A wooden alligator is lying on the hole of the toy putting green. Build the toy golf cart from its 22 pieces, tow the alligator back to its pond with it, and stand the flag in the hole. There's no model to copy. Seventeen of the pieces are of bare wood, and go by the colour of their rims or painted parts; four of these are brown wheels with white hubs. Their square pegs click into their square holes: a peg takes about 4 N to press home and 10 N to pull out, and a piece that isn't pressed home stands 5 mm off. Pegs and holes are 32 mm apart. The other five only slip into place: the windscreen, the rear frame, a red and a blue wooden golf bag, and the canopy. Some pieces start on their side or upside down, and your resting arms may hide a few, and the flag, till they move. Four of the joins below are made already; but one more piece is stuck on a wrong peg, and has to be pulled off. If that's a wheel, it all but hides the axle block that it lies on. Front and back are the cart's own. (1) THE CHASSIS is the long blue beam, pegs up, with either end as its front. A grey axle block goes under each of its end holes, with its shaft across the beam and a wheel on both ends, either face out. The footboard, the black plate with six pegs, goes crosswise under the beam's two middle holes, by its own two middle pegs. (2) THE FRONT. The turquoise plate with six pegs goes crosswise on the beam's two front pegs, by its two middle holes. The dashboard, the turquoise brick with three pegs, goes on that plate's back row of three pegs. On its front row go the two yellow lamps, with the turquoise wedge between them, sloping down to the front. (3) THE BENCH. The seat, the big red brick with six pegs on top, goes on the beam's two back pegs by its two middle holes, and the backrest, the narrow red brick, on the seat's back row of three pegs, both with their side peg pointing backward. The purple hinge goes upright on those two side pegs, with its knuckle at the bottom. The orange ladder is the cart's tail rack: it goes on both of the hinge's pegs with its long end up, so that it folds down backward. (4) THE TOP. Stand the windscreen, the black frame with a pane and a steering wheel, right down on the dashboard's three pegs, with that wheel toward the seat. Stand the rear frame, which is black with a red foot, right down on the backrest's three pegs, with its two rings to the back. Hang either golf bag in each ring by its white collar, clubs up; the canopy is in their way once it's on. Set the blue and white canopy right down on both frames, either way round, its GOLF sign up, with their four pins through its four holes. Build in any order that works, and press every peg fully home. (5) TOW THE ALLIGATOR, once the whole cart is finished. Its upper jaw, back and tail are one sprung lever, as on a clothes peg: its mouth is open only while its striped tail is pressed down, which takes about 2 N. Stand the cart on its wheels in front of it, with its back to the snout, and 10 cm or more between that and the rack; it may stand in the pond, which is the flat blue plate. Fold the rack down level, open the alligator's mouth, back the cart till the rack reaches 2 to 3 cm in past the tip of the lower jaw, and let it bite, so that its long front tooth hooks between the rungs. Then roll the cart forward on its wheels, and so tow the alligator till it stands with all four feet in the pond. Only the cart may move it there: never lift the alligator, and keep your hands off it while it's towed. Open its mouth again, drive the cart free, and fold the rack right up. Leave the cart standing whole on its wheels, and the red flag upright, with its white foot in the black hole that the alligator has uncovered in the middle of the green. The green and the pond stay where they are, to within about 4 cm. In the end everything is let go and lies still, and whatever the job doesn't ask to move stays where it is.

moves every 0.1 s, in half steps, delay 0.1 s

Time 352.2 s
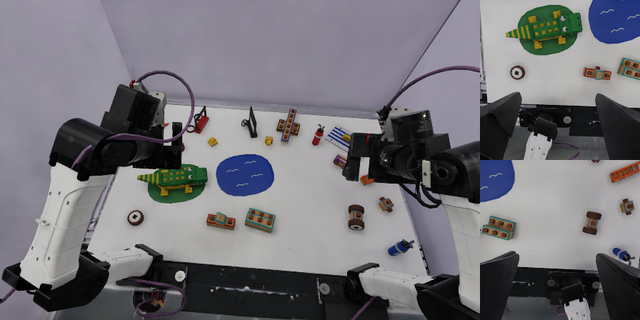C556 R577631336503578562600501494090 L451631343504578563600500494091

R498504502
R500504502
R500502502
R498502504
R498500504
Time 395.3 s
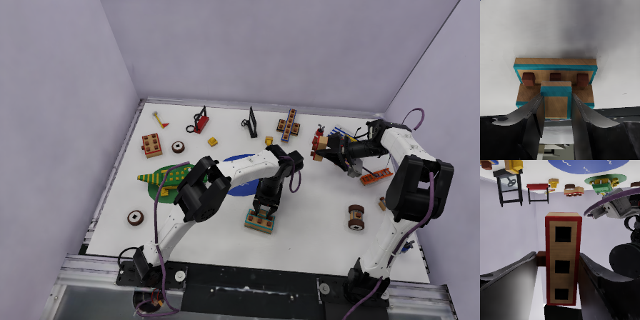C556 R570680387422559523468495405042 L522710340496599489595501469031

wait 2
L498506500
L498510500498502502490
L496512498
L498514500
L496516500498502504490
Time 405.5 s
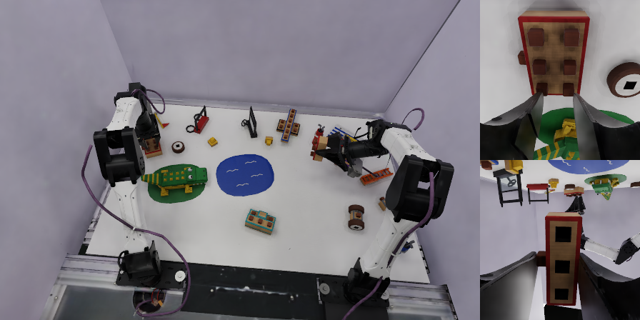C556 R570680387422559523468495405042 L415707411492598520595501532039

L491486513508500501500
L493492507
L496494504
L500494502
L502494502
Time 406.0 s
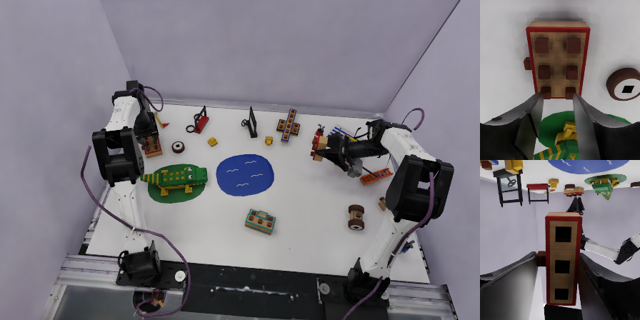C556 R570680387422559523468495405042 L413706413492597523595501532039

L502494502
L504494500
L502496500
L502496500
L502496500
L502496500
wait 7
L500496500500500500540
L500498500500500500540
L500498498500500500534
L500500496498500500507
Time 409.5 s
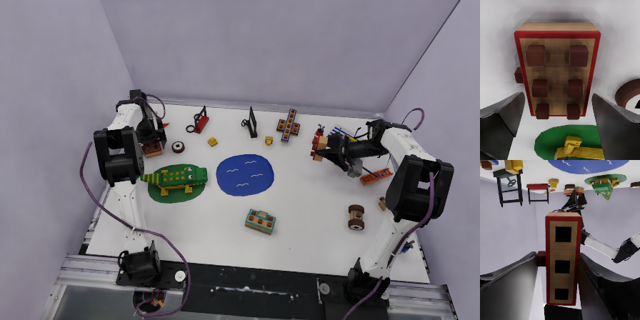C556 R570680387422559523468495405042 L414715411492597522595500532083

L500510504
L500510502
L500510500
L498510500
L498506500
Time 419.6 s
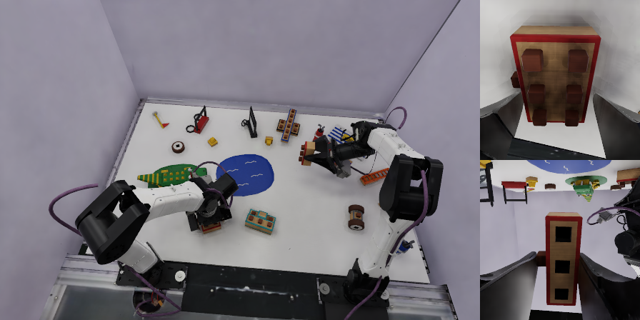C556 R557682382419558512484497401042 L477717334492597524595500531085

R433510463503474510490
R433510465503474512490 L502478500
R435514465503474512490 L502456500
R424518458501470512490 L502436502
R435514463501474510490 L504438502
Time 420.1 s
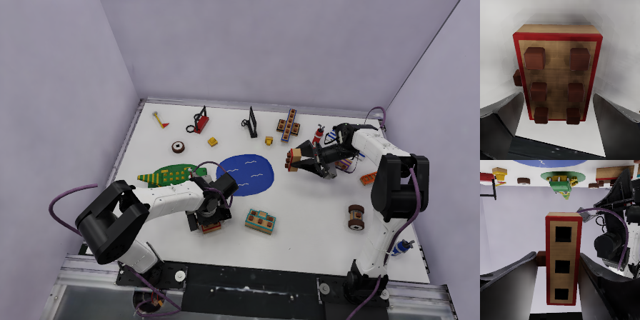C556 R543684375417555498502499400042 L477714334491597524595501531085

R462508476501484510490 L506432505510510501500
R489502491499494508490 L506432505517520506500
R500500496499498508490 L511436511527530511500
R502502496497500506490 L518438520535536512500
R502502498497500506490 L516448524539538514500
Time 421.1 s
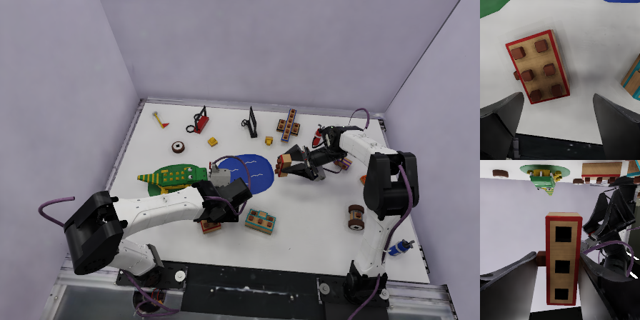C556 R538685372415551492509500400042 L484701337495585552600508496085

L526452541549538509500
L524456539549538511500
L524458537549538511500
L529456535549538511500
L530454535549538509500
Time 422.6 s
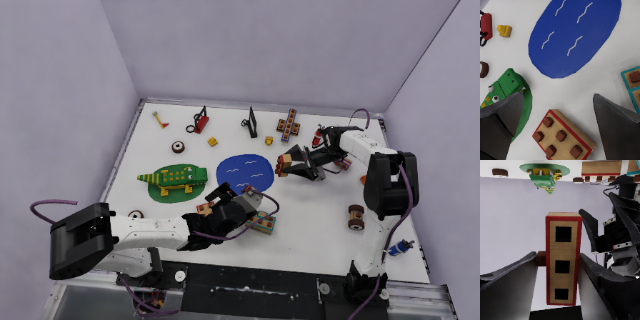C556 R538684372414551492509500400042 L496692348535538586568553449085

L552440524546544499500
L550446523546544501500
L548446521546544501500
L548444519546546499500
L548440519549546497500
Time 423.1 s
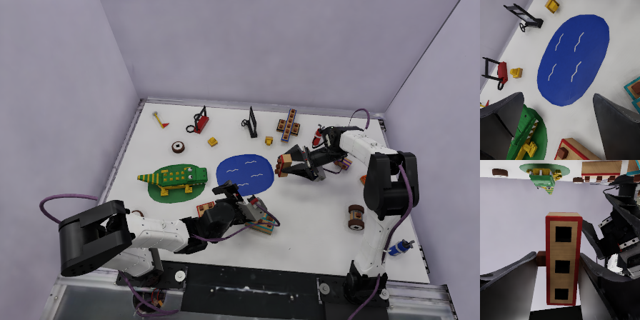C556 R538684372414551492509500400042 L501690352553525581549569446085

L548440517549548497500
L549438513549548497500
L549434509551550497500
L550434507551550497500
L546438505551552497500
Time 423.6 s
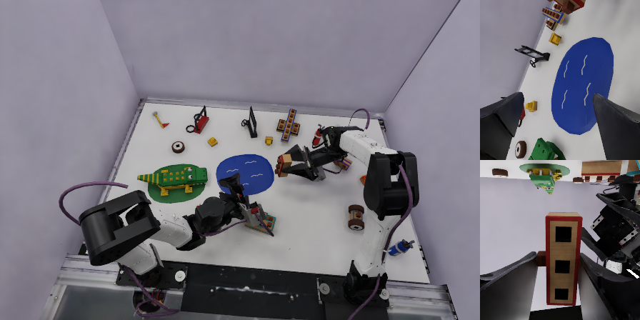C556 R538684372414551492509500400042 L507688356571514569531582452085

L544442503550552499500
L544440501550552499500
L546440499552552499500
L550436499553552497500
L550434503555552496500
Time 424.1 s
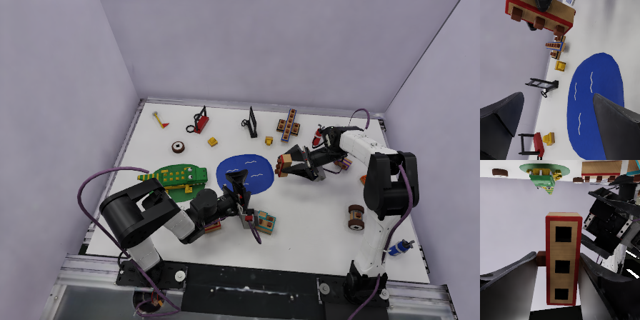C556 R538684372414551492509500400042 L511689359584510553514591461085

L548434503555552498500
L544440501555552498500
L545446497554554500500
L543456496554554502500
L541464496544544501500
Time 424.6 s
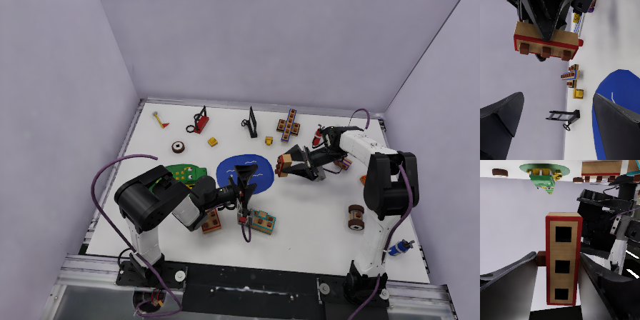C556 R538684372414551492509500400042 L518685363596503528501598483085

L537468496534532500500
L533476495524524499500
L528482499518516500500
L526488503514514499500
L523490506512512499500
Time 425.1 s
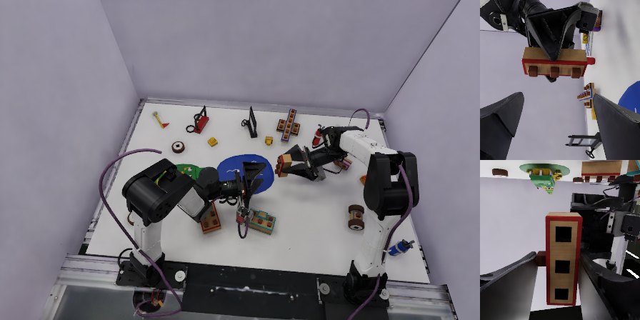C556 R538684372414551492509500400042 L523683363599501515499600496085

L523492506510510499500
L520490504508510499500
L514488501506508499500
L510486499506506499500
L508486499506506499500
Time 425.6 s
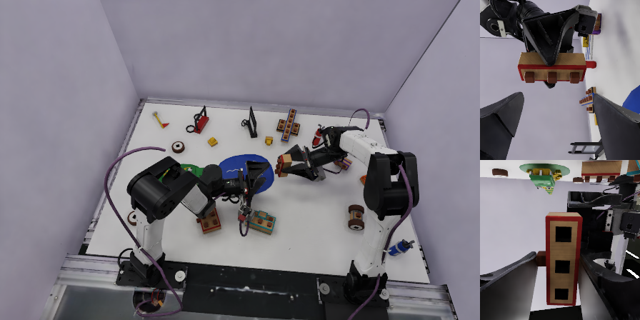C556 R538685372414551492509500400042 L525684364599502513498600498085

L508486501506504497500
L508484501506504497500
L506484501504504496500
L504488498
L502494498
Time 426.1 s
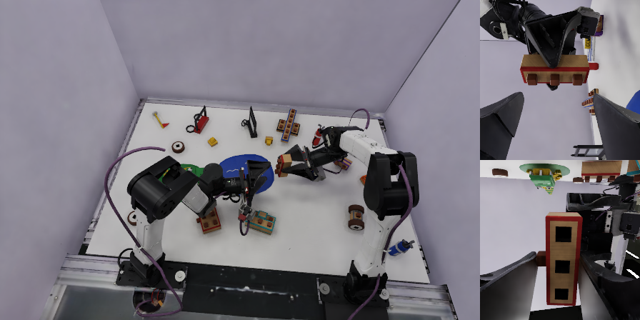C556 R538685372414551492509500400042 L526683364599501511499600500085

L500496500
L500496500
L500496502
L500496502
L500496502
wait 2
L513496509500498498505
L522496516500498498505
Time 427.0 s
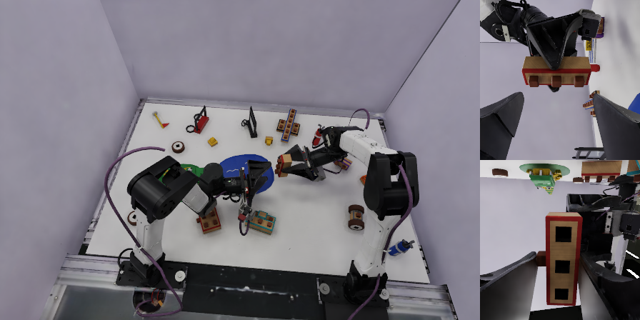C556 R538685372414551492509500400042 L526682364599501510499600501087

L528498521
L526504519
L523510512496498502500
L523514510494498503500
L515518508491496505500
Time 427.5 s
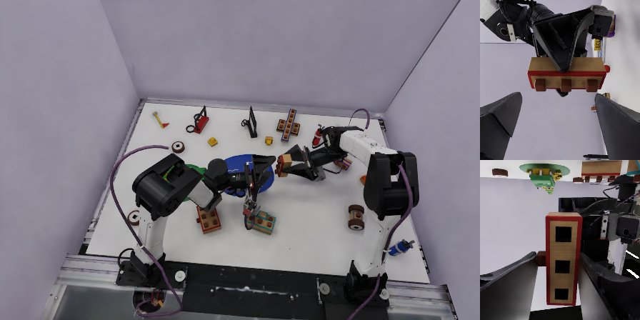C556 R538685372414551492509500400042 L531679368599497510502600504090

L515520508491496505500
L515520508491496505500
L519518510491498505500
L517518510491498505500
L513518507491498505500
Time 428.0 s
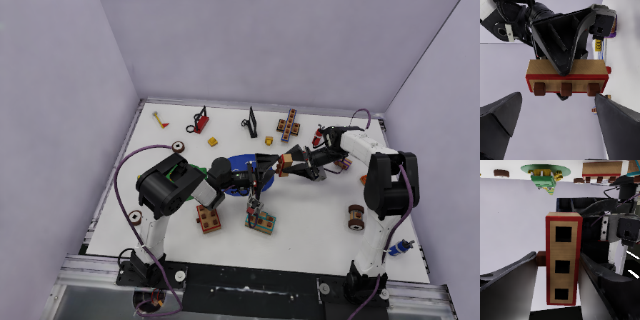C556 R539685373415551493508500400042 L533680369599498510502600504090

R496500498 L510518503491496505500
R494498497 L508516501493496505500
R494498497 L506516501494496503500
R494498497 L506514501494498503500
R494496497 L506514501494498503500
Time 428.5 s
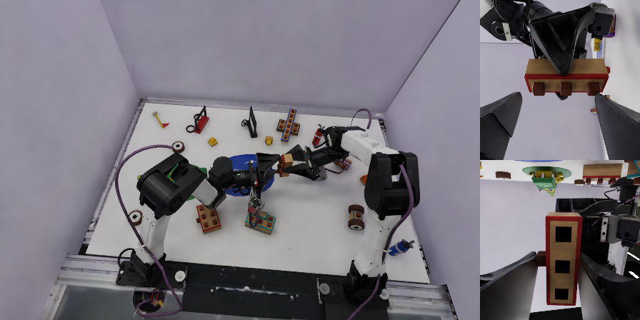C556 R539685373415552493508500400042 L533680370599498510502600503090

R496496498 L506514501494498503500
R496496498 L506512501494498503500
R494496497 L504510500496500504500
R494494497 L502510500
R494492497 L502508500
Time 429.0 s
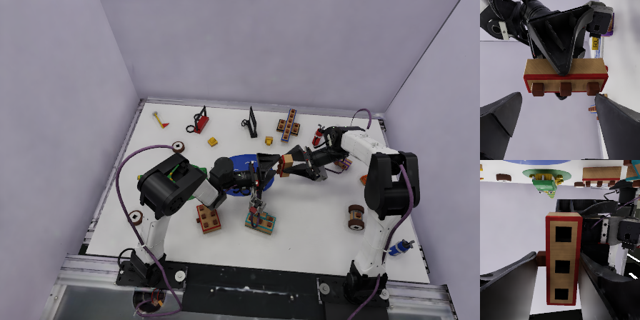C556 R539686373416553493508500400042 L534681370599499512501600502090

R494492497 L502506498
R494492497 L502504498
R494492497 L500504498
R494492497 L500504498
R494492497 L500504498
R494492497 L500504498
R494492497 L500504498
R496492498
R496492498
R496492498
R496492498 L500504500498500500460
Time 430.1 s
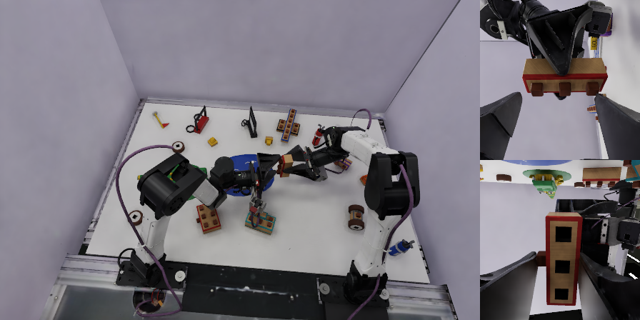C556 R539686373416553493508500400042 L534681370599500512500600501090

R496492498 L500504500498500500460
R496494498 L500496498500500498460
R496494500 L498508496498500502460
R508500505 L494518495493500505460
R508500505 L494522495493500505460
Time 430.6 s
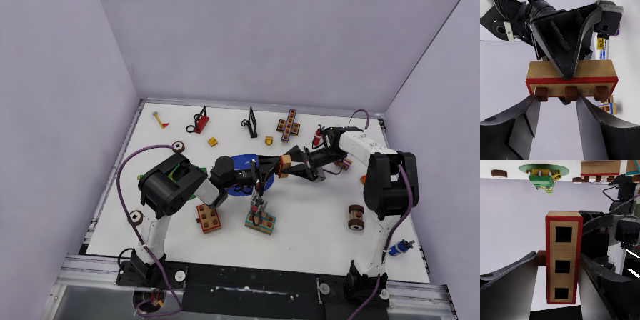C556 R538685372414551491509499400042 L535679371599497512503600504045

R508500505 L494520495493500505460
R508500505 L494520495493500505460
R508500505 L494520495493500505490
R508500505 L494520495493500505490
R508500505 L494516495495500506490
R508500505 L496516496495500506490
R507500507 L496516498495500506490
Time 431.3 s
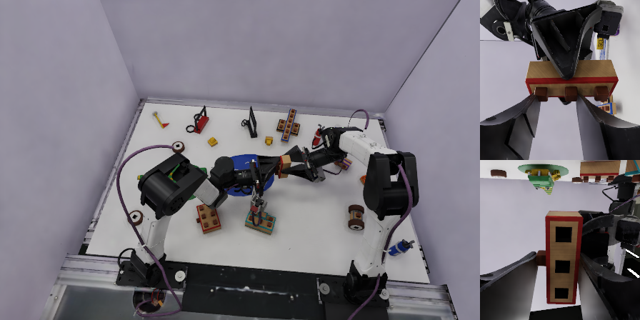C556 R537685371414551491510499400042 L534679370599497512503600504045

R509500507 L498516498496500504490
R507500507 L498516498496500504490
R505500507 L498516498496500504490
R505500507 L498514498496500504490
R505500507 L498514500496500504490
R503500506 L498514500496502504490
R503500506 L498514500496500504490
R503500506 L498514500496502504490
R503500506 L498514500496502504490
R503500506 L498514500496500504490
R504500504 L498514500496502504490
R504500504 L500514498
R504500504502502498522 L500506500498500502490
R504500504502502498522 L502498500500500500490
R504500504502502498521
R498508498 L505454507515500488490
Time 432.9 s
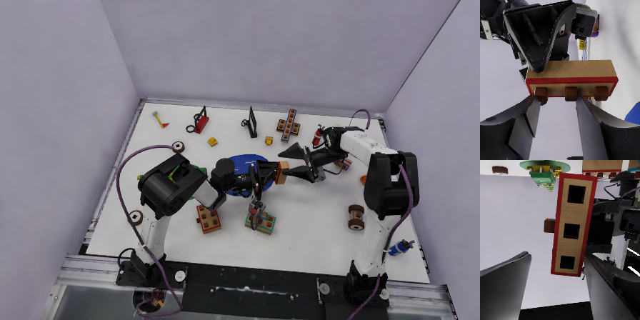C556 R539684373413549494507500400063 L533691368599510512491599490045

R511488493499496492500 L511410513529500475490
R529466493499496492500 L512398515533500471490
R531466491499496492500 L512396515535500471490
R537472476508496485500 L512396515535500471490
R539482456512496477500 L512396515535500471490
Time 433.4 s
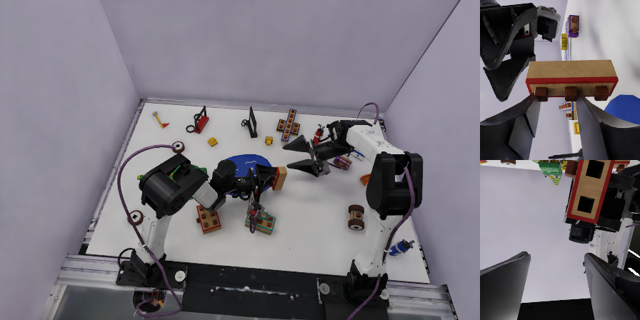C556 R542677375413549496506503400063 L533693368599512511489599487045

R536486443525494470500 L513398513535500471490
R535492437530494465500 L509406511533500473490
R533506437532496461500 L486426501520492482490
R536518447536498460500 L465448490507484493490
R537524454539498458500 L449458485494476503490
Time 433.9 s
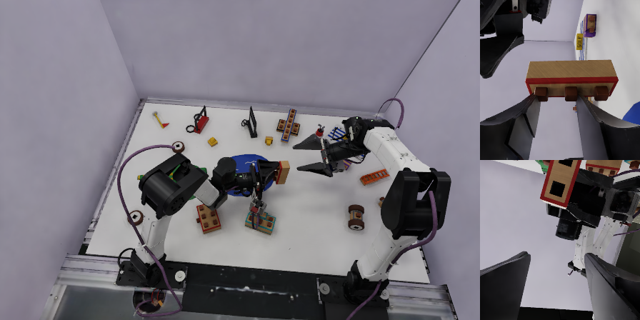C556 R548667365420559508508523403063 L533686370599505513495600494045

R538522460541498456500 L442468482481468510490
R538522464541500456500 L443484484472464515490
R540522464541500456500 L443506484464462520490
R542522464541500456500 L441528486459460526490
R544522468541500456500 L437538487455458527490
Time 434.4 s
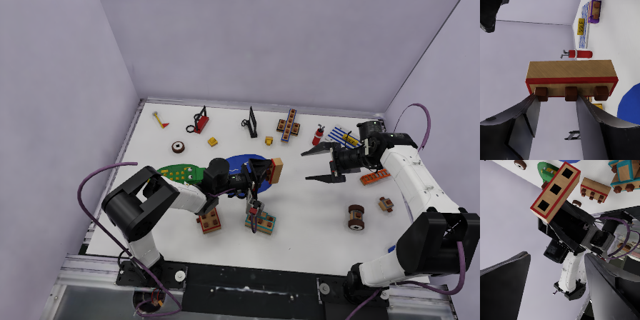C556 R552662356432568526513547413063 L525677365595514528490598482045

R543522470541502456500 L435542487455458527490
R545522473541502456500 L431546483455458529490
R545520473541502456500 L429548483453458529490
R547518477541504454500 L430548481455458529490
R546518479541504454500 L433540483455458527490
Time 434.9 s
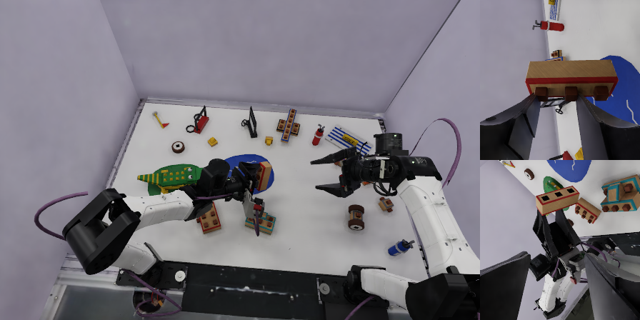C556 R557657347444569546523566429063 L515680361584537540482588456045

R548518481541504454500 L437528485459458526490
R548516483539504456500 L439518488461458524490
R550514483539506456500 L437516487461458524490
R542522498526506463500 L435518483461458524490
R535530512515506471500 L436520481461458524490
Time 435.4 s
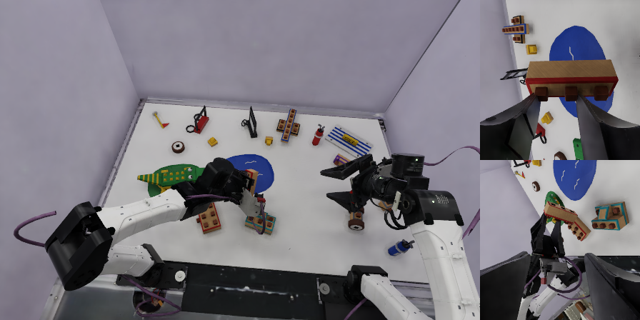C556 R562652338456562565535578449063 L505683357567560544481571433045

R527536527504506478500 L436520479463458524490
R523540531498506482500 L436518477463458524490
R523538529498506484500 L436516477463458524490
R521534528498504484500 L438518477463460524490
R520530524499504488500 L438524477463460526490
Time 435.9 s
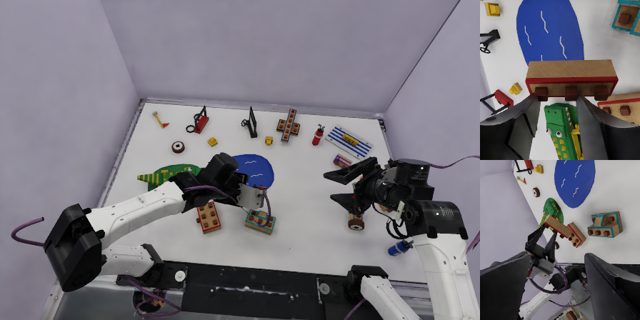C556 R563654339460562567538578450063 L495684353548577541489552416045

R512518515501504490500 L436530477461460528490
R507508507503502494500 L434532475461460528490
R504498500 L432528475461458528490
R502494500 L430526477463458528490
R498496498 L432526477463458528490
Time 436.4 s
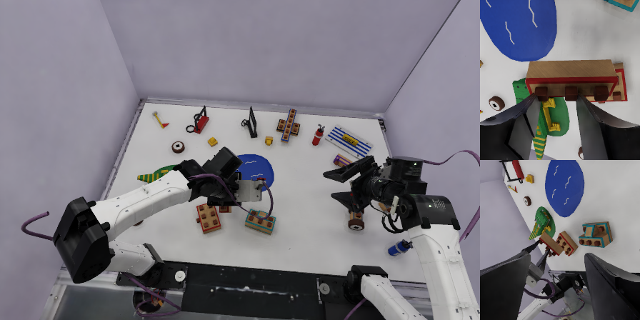C556 R566657341464565567541576449063 L486687348529591529500530405045

R496496498 L432528477463460528490
R496496498 L432528475463460528490
R498498498 L434528473463460528490
L441526472463464526490
L454520475470472521490
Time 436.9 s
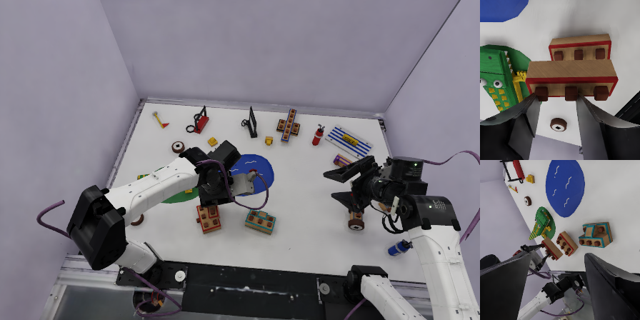C556 R566657341464565567541576449063 L476691345509599513518511402045

L466524480478480516490
L476526483485484510490
L481528488487488507490
L481532490487488507490
L481536490487490509490
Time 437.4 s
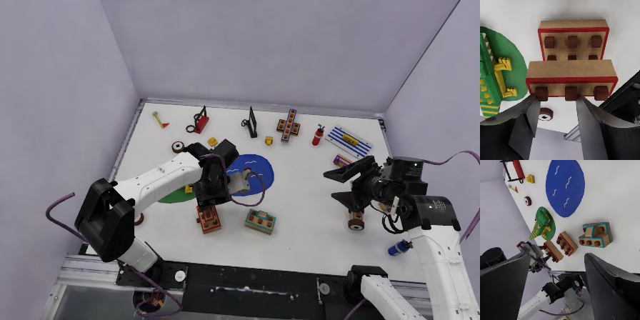C556 R566657341464565567541576449063 L473693343504600506526505404045

L479538488487492509490
L479540486489492509490
L481536488489492509490
L485532490491494507490
L488526495493494505490
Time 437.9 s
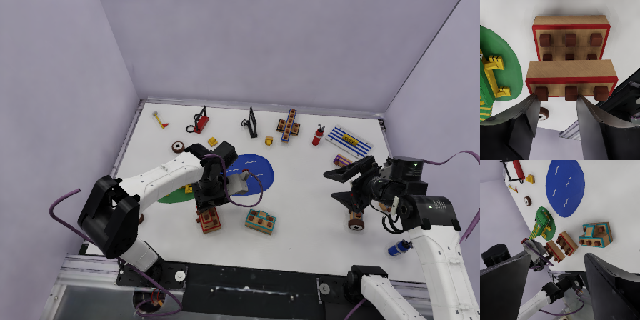C556 R566657341464565567541576449063 L472696342501600502528502404045

L488522495496494504490
L488522495496494504490
L488522495496496504490
L490518495496496504490
L496512498
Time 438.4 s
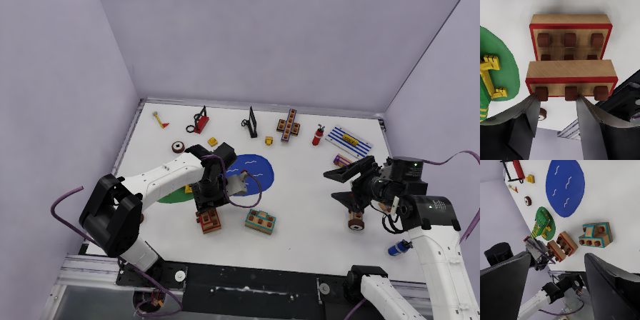C556 R566657341464565567541576449063 L470697341500600501530501404045

L500506500
hold
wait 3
L498504500498504502490
L498506502498508502490
L498506502498508502490
